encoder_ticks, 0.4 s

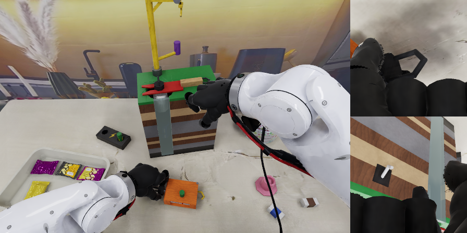R joints -64 -55 63 -124 -49 0 60, 442 -62 282, 1 33 -94, -97 -22 -9, 28, tips -32 -125 206, -19 -153 203, -30 -119 117, -5 -123 123, 0 -119 94. L joints 65 -40 -22 -108 40 17 -12, 364 58 35, -12 -48 -87, 98 -19 -3, 26, tips -5 122 219, 0 151 207, -11 112 130, -3 124 111, 16 121 105. Camera 71 -10 673, 69 2 -72, -2 -100 -4
1316,1417,2768,636,1488,2050,2733,28,-32,-125,206,-19,-153,203,-30,-119,117,-5,-123,123,0,-119,94,2792,1587,1797,818,2501,2236,1912,26,-5,122,219,0,151,207,-11,112,130,-3,124,111,16,121,105

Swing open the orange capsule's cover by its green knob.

1019,1434,2719,566,1323,2204,2523,30,-32,-125,206,-19,-152,203,-30,-119,117,-5,-123,123,0,-119,94,2807,1564,1804,869,2505,2224,1949,0,-6,123,219,0,152,207,-11,112,130,-3,124,111,16,121,105
